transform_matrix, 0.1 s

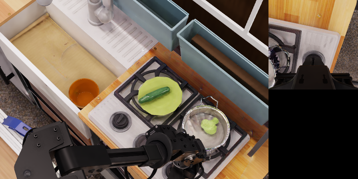R 248 -91 27, 2 -1 -100, -98 -22 -2, 8. Camera 39 -178 838, 30 31 -90, 72 -70 0
matrix: 0.217 -0.976 0.025 0.248 -0.976 -0.217 -0.014 -0.091 0.019 -0.021 -1.000 0.027; gripper: 0.008

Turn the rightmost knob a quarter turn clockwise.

matrix: 0.102 -0.995 0.019 0.249 -0.995 -0.102 -0.009 -0.088 0.011 -0.018 -1.000 0.024; gripper: 0.000
